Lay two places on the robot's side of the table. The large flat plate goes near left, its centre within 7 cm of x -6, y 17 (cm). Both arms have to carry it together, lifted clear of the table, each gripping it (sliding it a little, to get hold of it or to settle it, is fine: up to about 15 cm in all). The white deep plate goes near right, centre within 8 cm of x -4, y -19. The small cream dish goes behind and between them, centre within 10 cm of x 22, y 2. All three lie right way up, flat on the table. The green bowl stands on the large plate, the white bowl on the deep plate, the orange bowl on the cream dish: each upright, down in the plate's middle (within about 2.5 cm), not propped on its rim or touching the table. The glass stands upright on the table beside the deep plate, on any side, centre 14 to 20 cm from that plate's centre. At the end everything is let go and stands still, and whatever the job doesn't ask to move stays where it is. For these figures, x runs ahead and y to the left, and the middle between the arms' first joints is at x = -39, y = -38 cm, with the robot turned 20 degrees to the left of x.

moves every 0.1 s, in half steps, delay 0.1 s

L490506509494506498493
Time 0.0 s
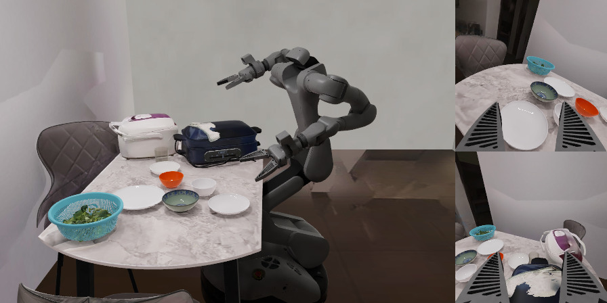C520 R486596784414537465464505593119e606621834 L517652634413533463453469583119e663615711

L482512519491514495493
L472516530486524493481e524522413
L467522537483528489485e523524393
L463522542479532488478
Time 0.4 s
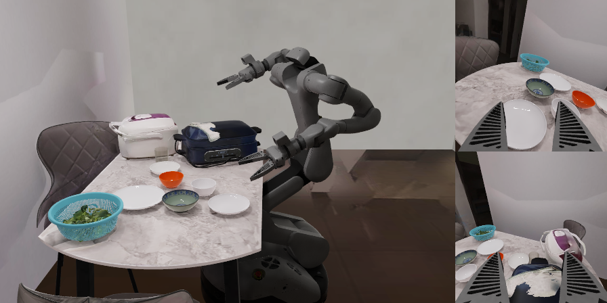C520 R486596784414537465464505593119e606621834 L513654638411534470461477589099e664618702

L464520538479534488485
L467520537479534488477
L468518535478534490486
L468518533478534490478
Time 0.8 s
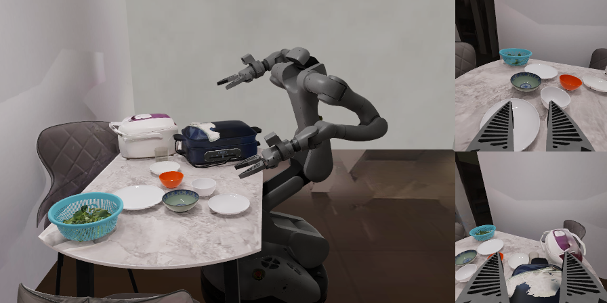C520 R486596784414537465464505593119e606621834 L506658646409539485481493598068e664623683

L469518531479532488486
L471518532479532488478
L470516529476532489486
L471518527476534489489
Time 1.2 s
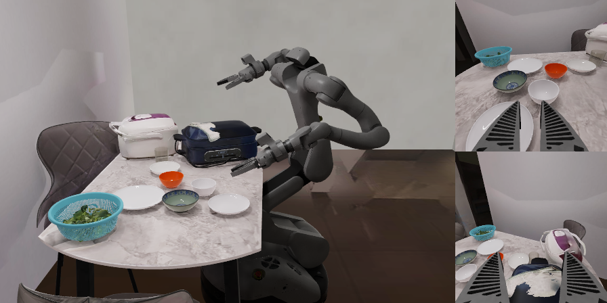C520 R486596784414537465464505593119e606621834 L499662654411545499503508600037e659627664

L472518530479534488500
L471518526477532487500
L469518525476532489500
L467518524476532489500
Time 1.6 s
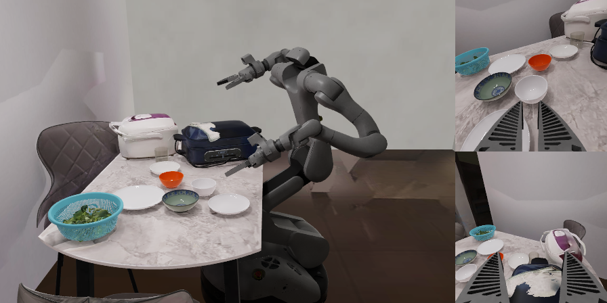C520 R486596784414537465464505593119e606621834 L494666661416553512527521594030e647628644

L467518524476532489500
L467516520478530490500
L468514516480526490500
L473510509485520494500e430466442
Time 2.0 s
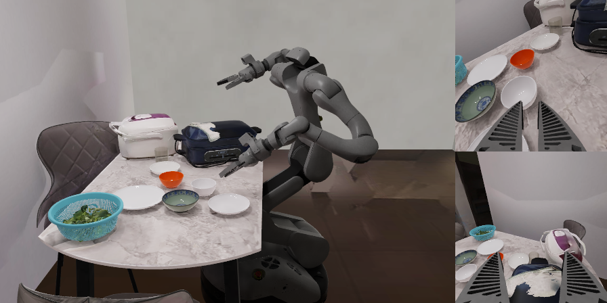C520 R486596784414537465464505593119e606621834 L488671669425562522549530582030e632624628

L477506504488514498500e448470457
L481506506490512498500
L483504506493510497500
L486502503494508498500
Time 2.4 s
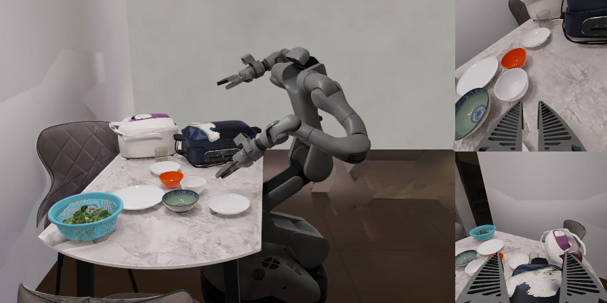C520 R486596784414537465464505593119e606621834 L484673671429566525558534574030e621619619

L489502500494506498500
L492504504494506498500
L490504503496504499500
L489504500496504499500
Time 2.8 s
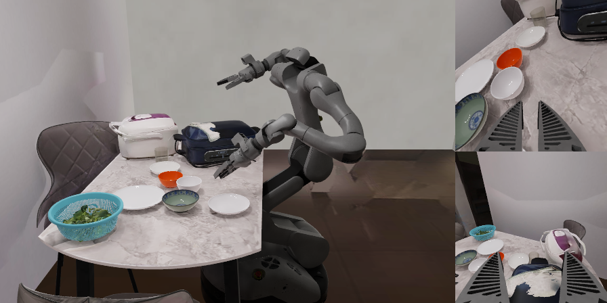C520 R486596784414537465464505593119e606621834 L483674673432568526562536570030e616617617

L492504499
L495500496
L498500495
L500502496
